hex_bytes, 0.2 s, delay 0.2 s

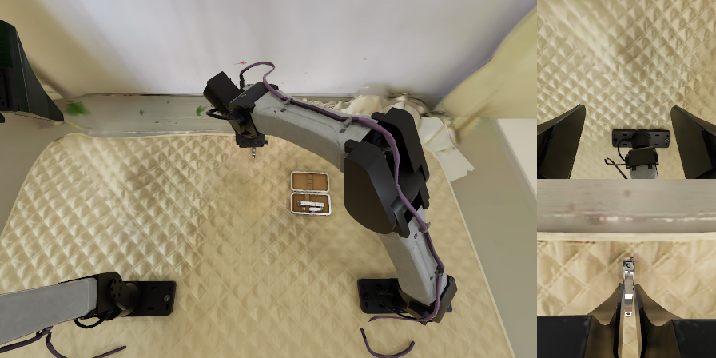R -41 534 338, 2 86 50, 100 -3 1, 10. L -362 255 213, 0 88 48, 100 0 2, 87. Camera 563, 1 92 39, 100 -1 0

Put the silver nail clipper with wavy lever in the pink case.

7708BB7848C97FD674FFF800800800800800800000
